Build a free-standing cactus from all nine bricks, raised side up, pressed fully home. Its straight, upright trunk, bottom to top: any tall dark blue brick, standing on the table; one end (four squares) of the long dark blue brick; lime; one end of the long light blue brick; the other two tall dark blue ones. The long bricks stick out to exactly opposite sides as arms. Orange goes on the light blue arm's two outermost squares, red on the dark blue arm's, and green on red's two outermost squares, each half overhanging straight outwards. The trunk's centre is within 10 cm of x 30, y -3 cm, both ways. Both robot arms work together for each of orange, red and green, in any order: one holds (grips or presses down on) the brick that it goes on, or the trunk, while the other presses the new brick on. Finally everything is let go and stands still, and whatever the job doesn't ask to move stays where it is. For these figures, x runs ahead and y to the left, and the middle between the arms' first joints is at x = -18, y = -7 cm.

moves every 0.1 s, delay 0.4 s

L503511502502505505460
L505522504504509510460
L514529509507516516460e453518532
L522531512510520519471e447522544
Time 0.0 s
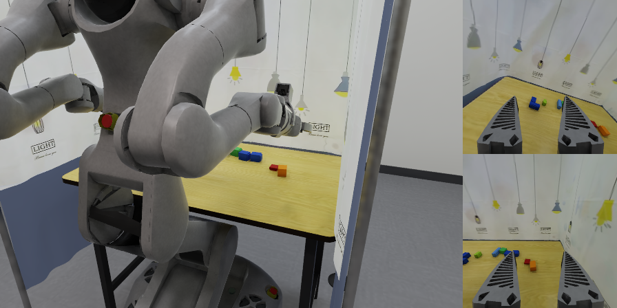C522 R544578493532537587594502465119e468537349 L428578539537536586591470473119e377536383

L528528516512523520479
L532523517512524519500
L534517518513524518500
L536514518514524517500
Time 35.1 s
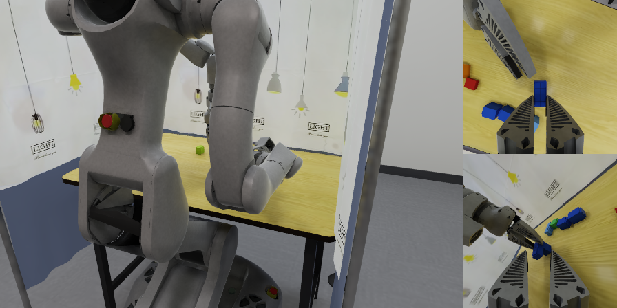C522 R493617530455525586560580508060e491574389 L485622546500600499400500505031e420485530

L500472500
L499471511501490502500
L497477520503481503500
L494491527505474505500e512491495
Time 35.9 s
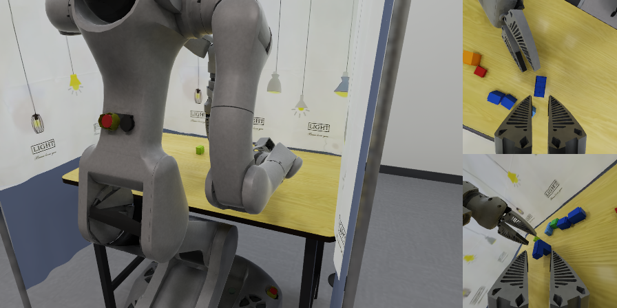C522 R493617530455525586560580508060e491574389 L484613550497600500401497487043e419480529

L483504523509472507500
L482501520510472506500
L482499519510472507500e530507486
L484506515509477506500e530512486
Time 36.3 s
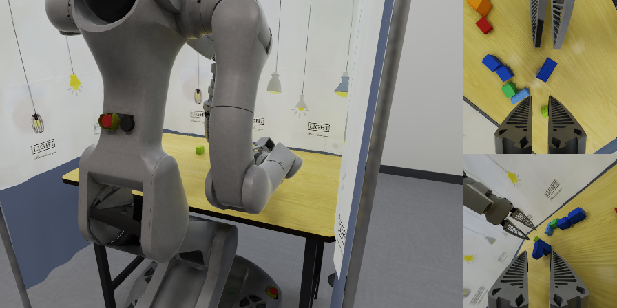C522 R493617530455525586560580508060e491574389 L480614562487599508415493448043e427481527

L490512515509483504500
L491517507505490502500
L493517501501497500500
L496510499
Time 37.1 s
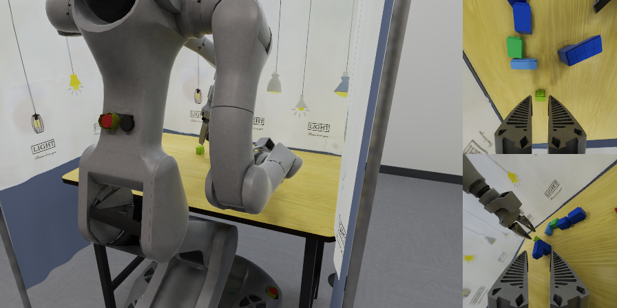C522 R493617530455525586560580508060e491574389 L469620575470594516452500412043e441490521

hold
hold
hold
L498506503
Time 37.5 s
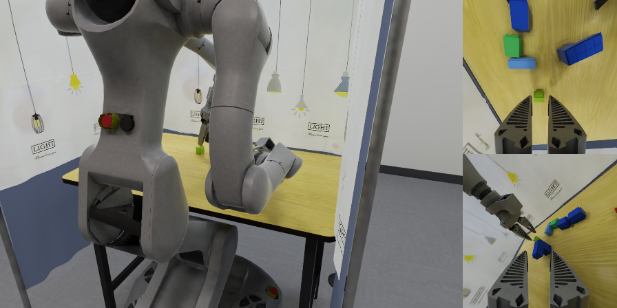C522 R493617530455525586560580508060e491574389 L469621574470594516452499412043e441490521

L495513504
L492519504500501501500
L491520504
L494517503
L495514502500501500500
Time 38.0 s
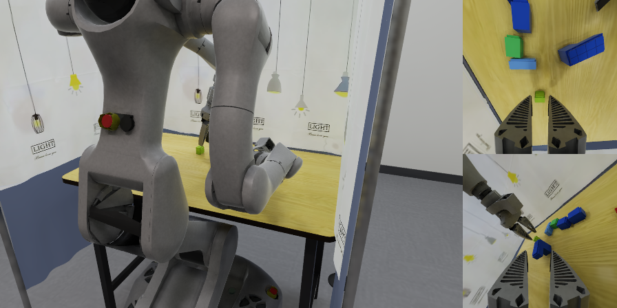C522 R493617530455525586560580508060e491574389 L469622575471594516452500412043e441491521

L497508501501501500460
L497504500500500500460
L498502499500500501470
L498502499500500501470
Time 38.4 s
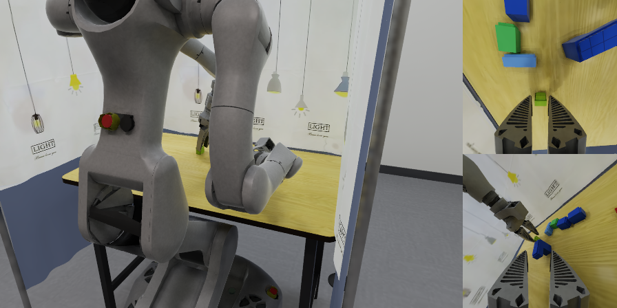C522 R493617530455525586560580508060e491574389 L466628577470594516451500413043e441495521

L498502498500500500470
L498502498
L498502498
L498502498
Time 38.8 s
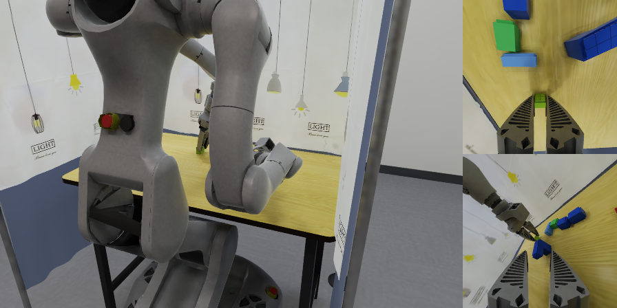C522 R493617530455525586560580508060e491574389 L466629577471594517451500413031e441496522

L498502498
L498502498
L498502498
L498502498
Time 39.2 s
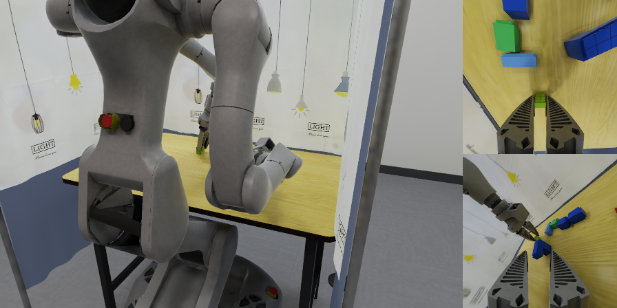C522 R493617530455525586560580508060e491574389 L466629577471594518450501413031e440495522

L498502498
L498502498
L498502498
L498502498
L498502498
L498502498
L498488498
L498475498
L500465504497498496490
L501462508495496491490
L504474510492494482490
L506487509489493475490
L506497506489494473490
L507501501490495472490
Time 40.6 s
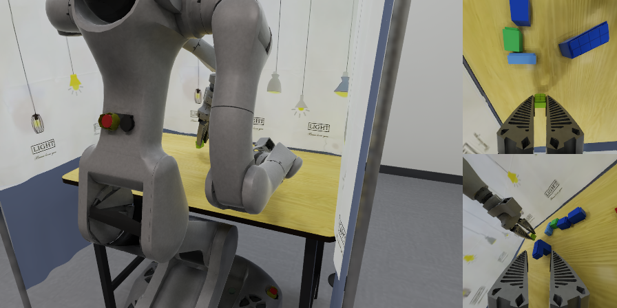C522 R493617530455525586560580508060e491574389 L466620577474595514451500413031e435488524

L510504490490495472490
L510503486491495472490
L512500480492495471490
L512498475492495471490
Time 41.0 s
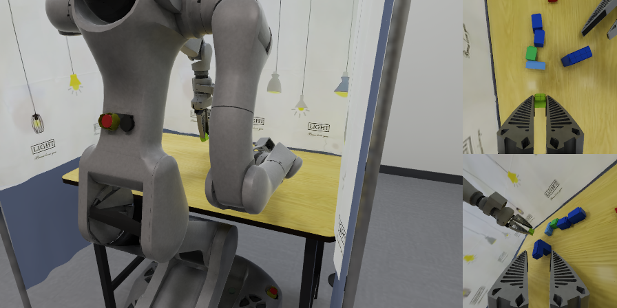C522 R493617530455525586560580508060e491574389 L471615579507600500458503409031e412483531

L511494469491494472490
L510491467491493472490e449534482
L508488464491491473490e452534478
L503492458490490474490
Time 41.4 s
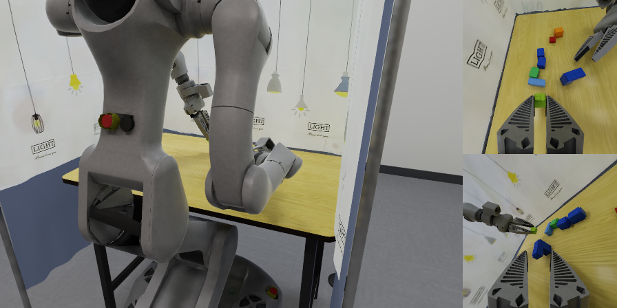C522 R493617530455525586560580508060e491574389 L477614575542590492465508407030e390489531

L500492457489489475490
L499491459488488475490
L496508469491491483490
L495523480494495492490
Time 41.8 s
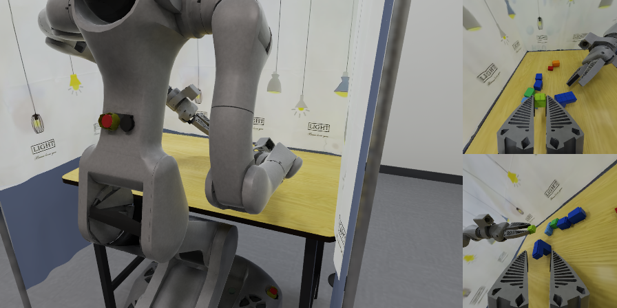C522 R493617530455525586560580508060e491574389 L484608561578561489479510403030e369503524

L498523491497498497490
L500519495
L501510498
L501504499
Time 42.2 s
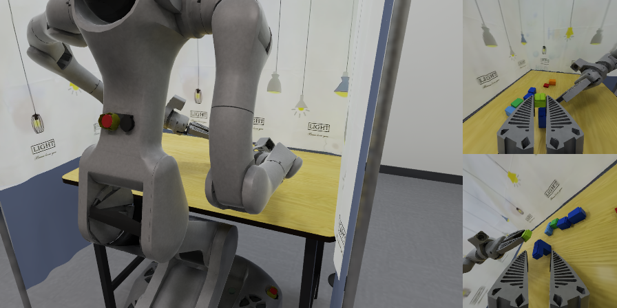C522 R493617530455525586560580508060e491574389 L484606548593535495494501400030e362514518

hold
hold
hold
hold
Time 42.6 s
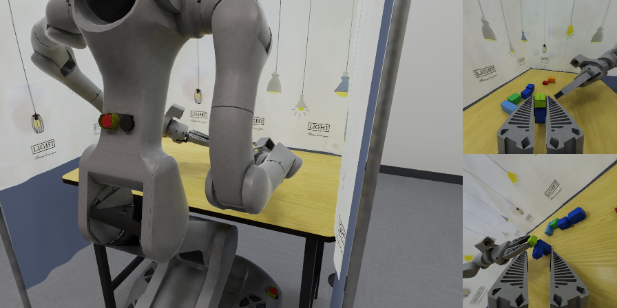C522 R493617530455525586560580508060e491574389 L484612546594534495495500400030e364519518

L500502500500501499490
L500503500500502498490
L500503499
L500503498
L500502498
L500502499
hold
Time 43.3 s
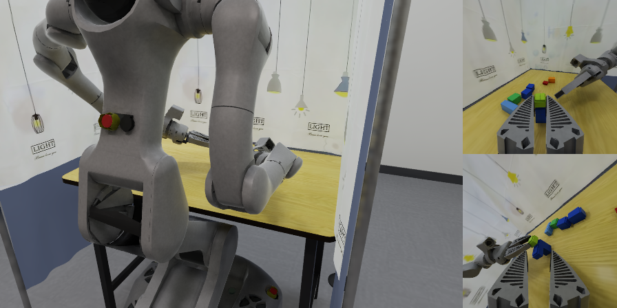C522 R493617530455525586560580508060e491574389 L484613547594533495494500400030e365520519

L500501499
L500502499
L500502499
L500502499
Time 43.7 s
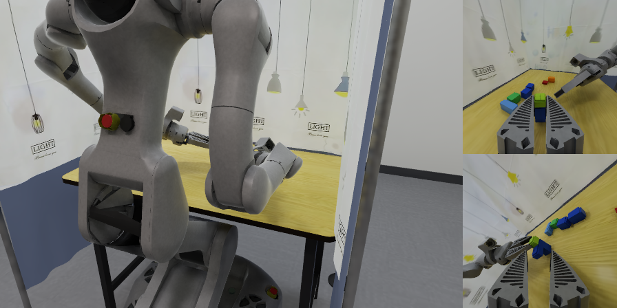C522 R493617530455525586560580508060e491574389 L484614547595532494494500400030e366522519

hold
hold
hold
hold
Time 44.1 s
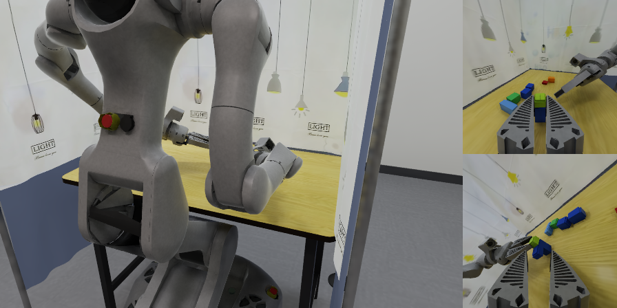C522 R493617530455525586560580508060e491574389 L484614547595532494494500400030e367522519

L500501500
L500502500
L500502500
L500503500
L500502500
L500502499
L499502499
L499502499
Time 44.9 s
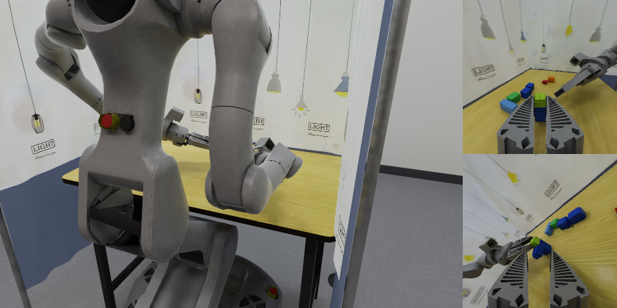C522 R493617530455525586560580508060e491574389 L484615547595532494494500400030e367522519

L499502499
L499502499
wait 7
R489500495501499502500 L500501500500500500515
R478499490502498505500 L500500500500500500515
R461499486502497509500 L500500500500500500514
R451498485503496512500
R446494489504495514500 L487494501
R447492494504495514500 L474490502
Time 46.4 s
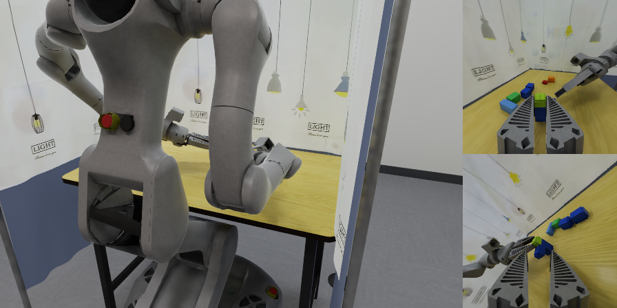C522 R491616530454523586559580510060e490574388 L484615547595532494494500400035e367523519

R455491499504496512500 L475486519501505506500
R463492502503497509500 L482484535503510513500
R475493505503498506500 L501483545504513519536
R482494505502498505500 L516486540503515523536
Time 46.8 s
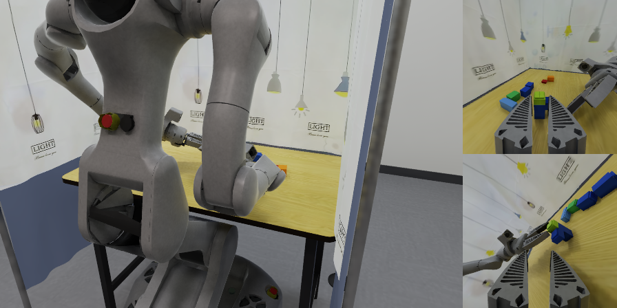C522 R471614525445511583544588518060e485572386 L481615546594532493493499400043e366521519

R491498504501499503500 L525486533504515525520
R497499502 L525487528505514527500
L522489522507512527500e557468518
L521491519509510527500e561470511
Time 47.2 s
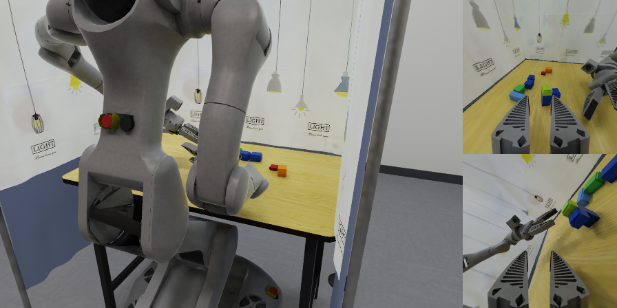C522 R458611525441501581533592523060e482572387 L474613555586548482481498402058e367512522

L519495515511508527500
L519495516514508527500
L522497514516509524500
L525501512518509523500
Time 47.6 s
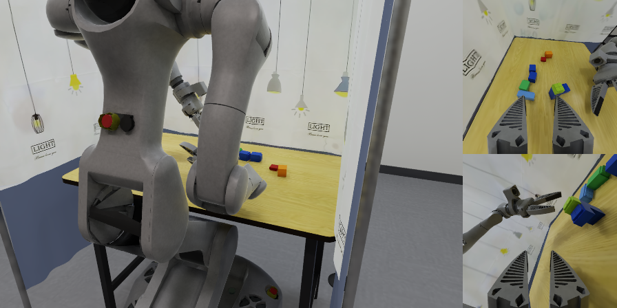C522 R456611526440500580531592523060e482572389 L481610566553580472463491407077e392498531

L525512506517509518500
L526522501515508513500
L516522499508505507500
L508517497502502502500
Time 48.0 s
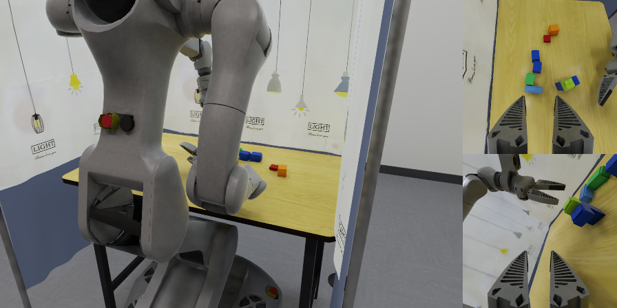C522 R456611526441499580531592524060e482572389 L486611571521596482458493410077e415490531

L502509501
L501504501
hold
hold
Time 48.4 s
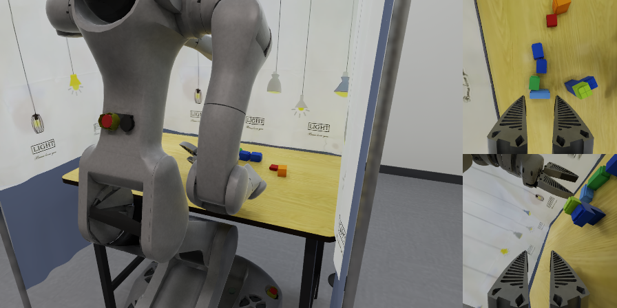C522 R456611526441499580531592524060e482572389 L494619573500600500450500413077e436492524

hold
hold
hold
hold
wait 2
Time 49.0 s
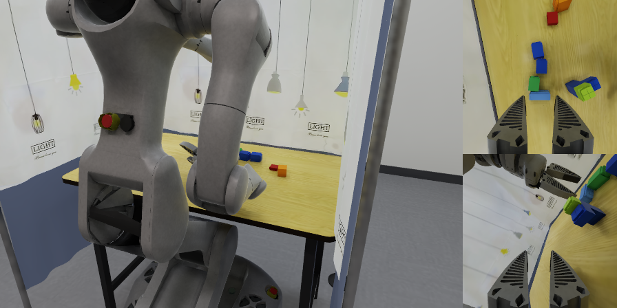C522 R456611526441499580531592524060e482572389 L494620573500600500450500413077e438494524

L500507500
L500514500
L499519499
L500519499
L500517499
L500514498
L500508498500501500460
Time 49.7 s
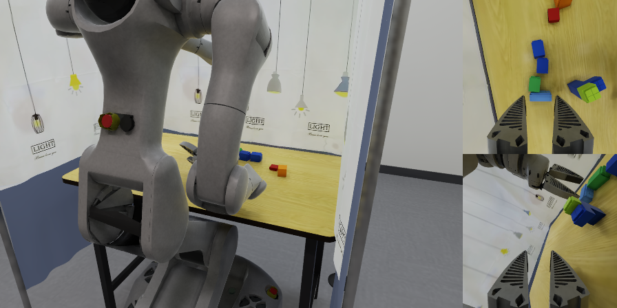C522 R456611526441499580531592524060e482572389 L494624573500600500450500413077e438496523

L500503499500500500460
L500500500500500500460
L500500500500500500460
L500500499500500500460
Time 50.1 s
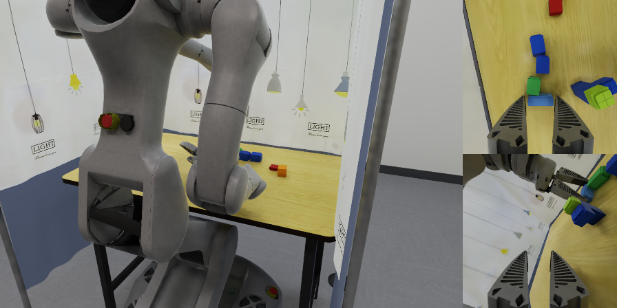C522 R456611526441499580531592524060e482572389 L494629573500600500450500413077e440500522

hold
Le504500498
Le504500497
hold
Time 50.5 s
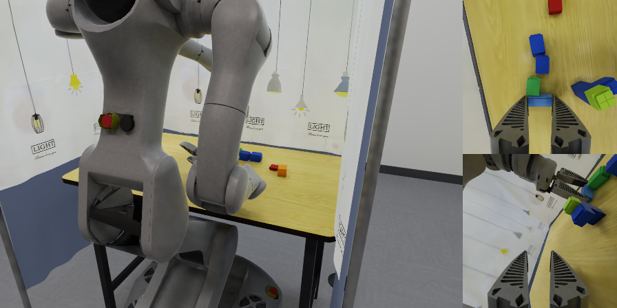C522 R456611526441499580531592524060e482572389 L494630573500600500449501414065e440501522

hold
hold
L500487500
L500473500
